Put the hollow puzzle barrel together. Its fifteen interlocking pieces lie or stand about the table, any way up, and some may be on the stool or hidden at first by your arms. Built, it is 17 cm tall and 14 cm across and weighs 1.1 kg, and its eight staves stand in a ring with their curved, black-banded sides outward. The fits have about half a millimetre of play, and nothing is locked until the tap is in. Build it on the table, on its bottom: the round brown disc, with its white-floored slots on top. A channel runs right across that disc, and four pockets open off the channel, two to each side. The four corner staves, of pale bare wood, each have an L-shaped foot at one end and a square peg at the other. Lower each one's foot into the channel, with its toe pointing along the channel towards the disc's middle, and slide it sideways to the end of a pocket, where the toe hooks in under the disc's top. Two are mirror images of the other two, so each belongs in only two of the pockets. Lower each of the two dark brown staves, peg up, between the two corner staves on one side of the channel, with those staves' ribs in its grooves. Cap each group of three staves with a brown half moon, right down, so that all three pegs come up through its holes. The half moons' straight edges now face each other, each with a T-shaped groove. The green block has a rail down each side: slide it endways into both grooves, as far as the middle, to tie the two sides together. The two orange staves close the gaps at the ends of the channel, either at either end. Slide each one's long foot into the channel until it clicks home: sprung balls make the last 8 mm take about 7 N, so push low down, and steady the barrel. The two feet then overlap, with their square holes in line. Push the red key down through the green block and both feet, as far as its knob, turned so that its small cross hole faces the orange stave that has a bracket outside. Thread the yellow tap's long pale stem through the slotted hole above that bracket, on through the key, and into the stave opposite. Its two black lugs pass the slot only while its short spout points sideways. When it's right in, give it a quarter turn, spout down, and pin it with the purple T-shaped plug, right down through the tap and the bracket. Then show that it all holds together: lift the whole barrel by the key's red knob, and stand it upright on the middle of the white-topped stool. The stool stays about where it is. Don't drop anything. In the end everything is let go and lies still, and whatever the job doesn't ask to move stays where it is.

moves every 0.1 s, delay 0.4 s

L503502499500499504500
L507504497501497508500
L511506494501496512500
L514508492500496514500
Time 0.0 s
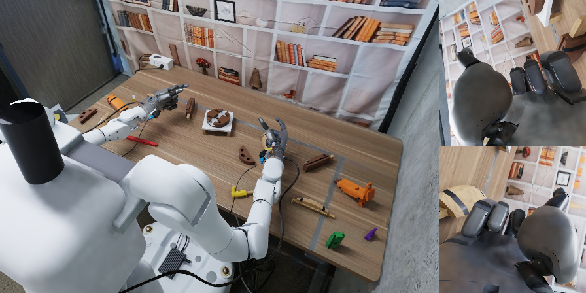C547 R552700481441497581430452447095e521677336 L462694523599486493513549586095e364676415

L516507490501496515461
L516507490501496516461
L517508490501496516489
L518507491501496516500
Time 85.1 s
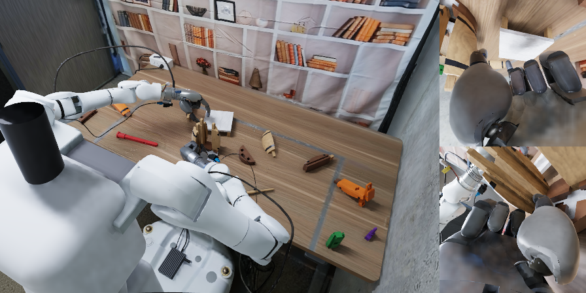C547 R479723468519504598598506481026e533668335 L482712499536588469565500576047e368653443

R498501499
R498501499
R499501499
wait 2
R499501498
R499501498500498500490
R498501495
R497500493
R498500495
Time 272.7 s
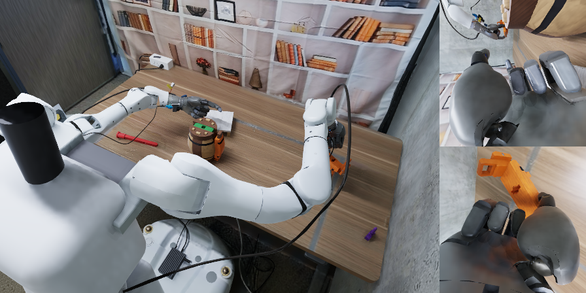C547 R602704440508588453421477443040e553637350 L499691490571490430549578539040e384668432

R481482521507500509490e503490505 L518493497509502502500
R483481521507500509490 L519493497509502502500
R481482521507500510490 L520492498510502502500
R481483521507499509490 L518492497509502502500
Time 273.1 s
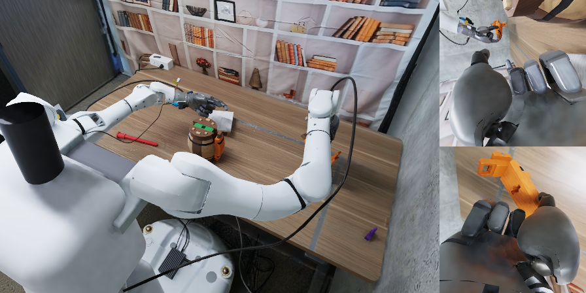C547 R594699447496592460425471440040e553636352 L505690490570500429547574547040e386667433

R480482521507499510490 L518492498509502502500
R479482522507500511490 L519493498510501502500
R481482521507500509490 L518492498509501502500
R480482521507500509490e501493505 L518493497508502502500
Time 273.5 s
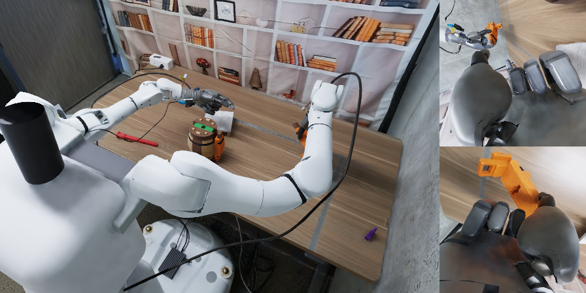C547 R584693456481593470431465436040e553634355 L513688489569513428546569556040e390665435

R479482522508500511490e501493506 L519493498509502502500
R483484519507500509490 L518493498509502502500
R482485520506500509490 L518493498509502502500
R478483523507499510490 L518493499510501503500
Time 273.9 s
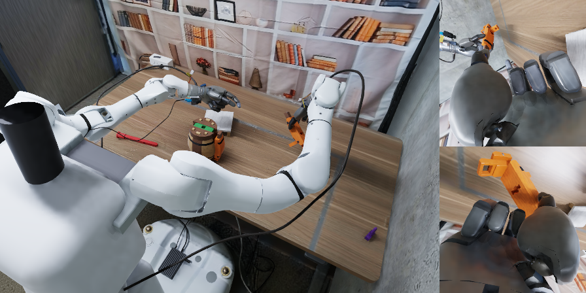C547 R574687464466592478437461433040e552634358 L520686489567524430544563564040e394663437

R479483521507499510490 L517493498509501502500
R482483520507500509490 L516493497508502502500
R483484519507500508490 L515495498507502502500
R484487516506500508490 L513495499506501502500
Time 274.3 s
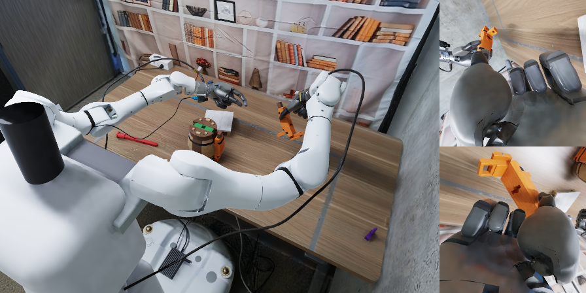C547 R565682471453587485444458429040e551634361 L527685488565535433543556571040e398660438

R488491512504500506490e499497504 L510496499505500501500
R491493510503500505490e500496503 L508497499504500501500
R494493508503500503490 L507498499504501501500
R496492508503500502490 L507497499503501501500
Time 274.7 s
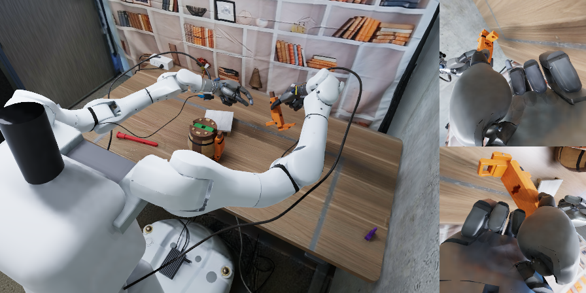C547 R557676478442581492450457425040e549634364 L532683488563543435543550575040e402658439

R495493507503500502490 L505497500503500501500
R495494506502500502490 L504498500
R496494506502500502490 L504498500502501501500
R496495506502500503490 L505498500
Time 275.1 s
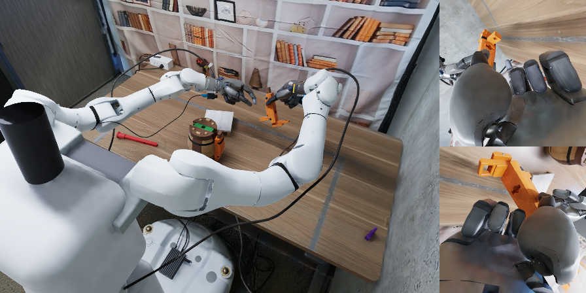C547 R553674481438578495452457423040e549634365 L535682488562547437543547577040e403657440

R497494506502500502490 L504497500502500500500
R499495504 L502498499
R500495503 L501499499
R502496502
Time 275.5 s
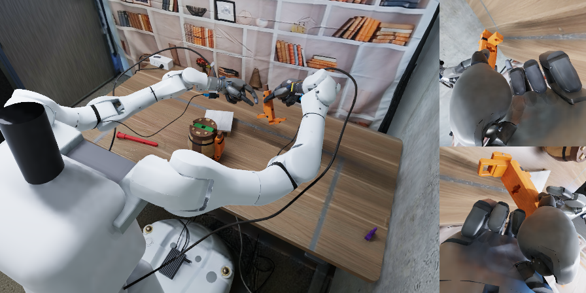C547 R551673483435576496454456423040e548635366 L537682488561549438543546578040e405656440

R502496502
R501496502
R501497502
R500498501
